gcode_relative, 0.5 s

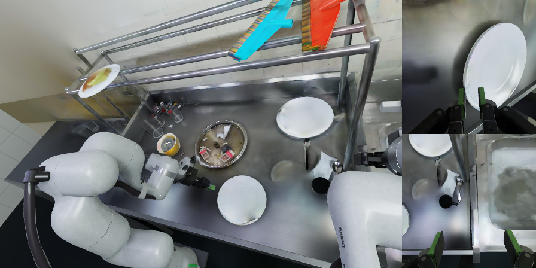R 346 -356 402, 48 1 -88, 2 -100 0, 88. L 353 258 58, 8 -59 -80, -4 -81 59, 22. Camera 0 -205 959, 53 49 -69, 30 -87 -39

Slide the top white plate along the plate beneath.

T2 G91 G1 X-0.3 Y0.2 Z-0.3 A0.0 B0.0 C0.0 S22.4
